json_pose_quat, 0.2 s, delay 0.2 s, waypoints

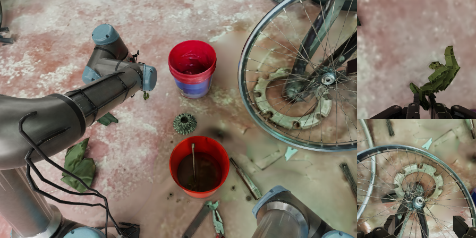R 373 -377 432, 48 -2 -88, 3 100 -1, 88. L 614 247 94, 10 -17 -98, 89 -42 16, 17. Camera 5 15 882, 49 8 -87, 2 -100 -8
{"right": {"position": [0.373, -0.377, 0.432], "rotation": [0.249, 0.014, 0.968, -0.006], "gripper": 0.088}, "left": {"position": [0.614, 0.247, 0.094], "rotation": [0.096, 0.844, 0.528, -0.003], "gripper": 0.017}}

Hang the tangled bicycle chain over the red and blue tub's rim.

{"left": {"position": [0.632, 0.264, 0.077], "rotation": [0.167, 0.836, 0.523, -0.003], "gripper": 0.000}}
